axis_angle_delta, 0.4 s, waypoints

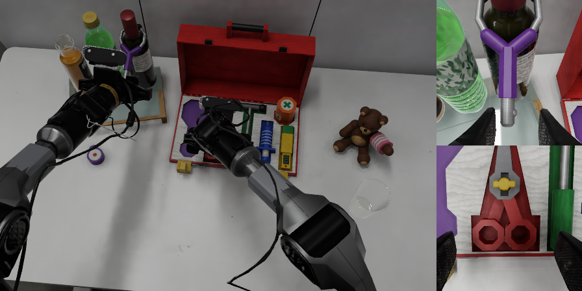R 416 17 69, 34 0 -94, -2 -100 -1, 77. L 501 223 178, 75 -7 -65, -8 -100 1, 32. Camera 4 -22 954, 42 4 -91, 10 -99 0

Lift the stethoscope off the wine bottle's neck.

right gripper: 7.8
left position: 0.5 0.5 -0.3; rotation: 0.14 -0.35 0.93 1.0; gripper: 3.2
